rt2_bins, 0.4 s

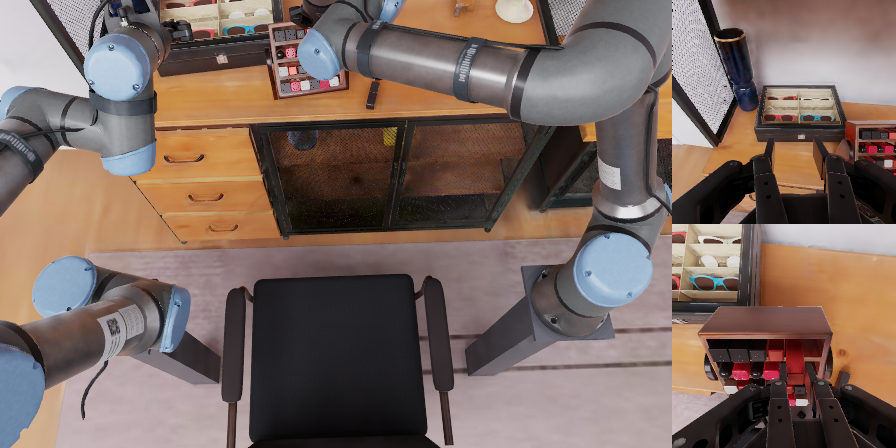R 576 20 206, 35 5 -93, 12 -99 0, 20. L 425 302 374, 81 10 -58, 12 -99 0, 40. Camera -280 -5 1078, 40 1 -91, -3 -100 -2

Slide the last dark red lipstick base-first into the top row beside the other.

0 137 130 117 128 128 128 255 128 128 128 128 128 128 140
